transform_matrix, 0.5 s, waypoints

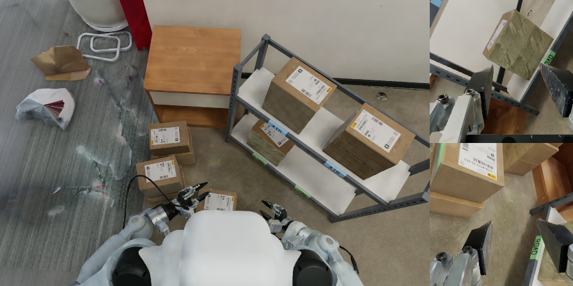R 218 -181 283, 56 58 -59, 76 -8 64, 47. L 274 55 362, 57 -80 -18, -56 -22 -80, 47. Camera 46 26 1519, 34 0 -94, 3 -100 1
right matrix: -0.325 0.760 0.563 0.218 0.811 -0.082 0.579 -0.181 0.486 0.645 -0.590 0.283; gripper: 0.047
left matrix: -0.600 -0.560 0.571 0.274 -0.559 -0.217 -0.801 0.055 0.572 -0.800 -0.183 0.362; gripper: 0.047

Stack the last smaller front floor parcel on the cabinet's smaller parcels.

right matrix: -0.449 0.673 0.588 0.183 0.753 -0.069 0.654 -0.101 0.481 0.737 -0.476 0.227
left matrix: -0.486 -0.574 0.659 0.206 -0.831 0.070 -0.552 0.136 0.270 -0.816 -0.511 0.231; gripper: 0.046
